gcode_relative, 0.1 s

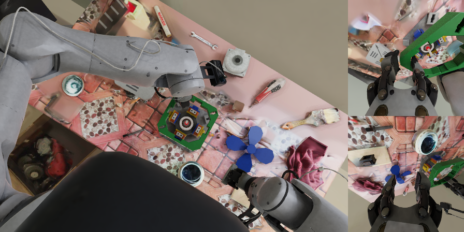R 263 -148 140, 0 29 -96, 0 96 29, 52. L 384 103 113, 1 -1 -100, -67 -75 0, 28. Camera 198 8 1078, 13 8 -99, 54 -84 0

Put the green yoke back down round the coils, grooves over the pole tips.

T1 G91 G1 X0.0 Y0.0 Z0.0 A0.0 B0.0 C0.0 S52.9
T2 G91 G1 X0.0 Y0.0 Z-8.4 A0.1 B0.1 C-0.1 S0.0
